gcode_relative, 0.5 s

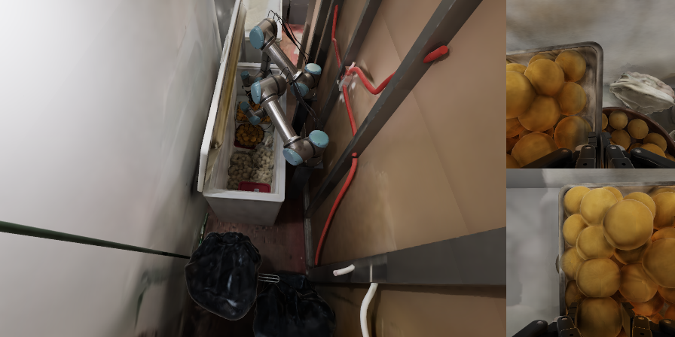R 427 -422 351, -24 7 -97, 6 100 5, 51. L 378 -215 334, -32 -26 -91, -4 97 -26, 8. Camera 330 1027 1851, 3 -45 -89, -100 -7 0

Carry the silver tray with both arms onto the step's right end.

T1 G91 G1 X-1.4 Y-1.3 Z-14.9 A0.4 B-0.9 C-0.1 S10.2
T2 G91 G1 X0.3 Y-1.1 Z-13.8 A0.6 B-1.4 C0.0 S0.1
